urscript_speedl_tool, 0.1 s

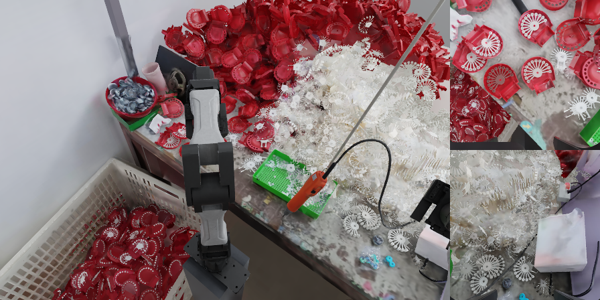R 497 643 297, 44 69 58, 80 0 -60, 74. L -54 694 600, -4 92 40, 100 0 9, 73. Camera 1302, 0 78 63, 100 0 0

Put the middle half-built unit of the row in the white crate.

speedl(in_tool([0.000, 0.000, 0.000, 0.00, 0.00, 0.00]), a=5) # right
rq_move(0) # right
speedl(in_tool([-0.016, 0.033, 0.036, 0.09, -0.01, -0.17]), a=5) # left
rq_move(4) # left
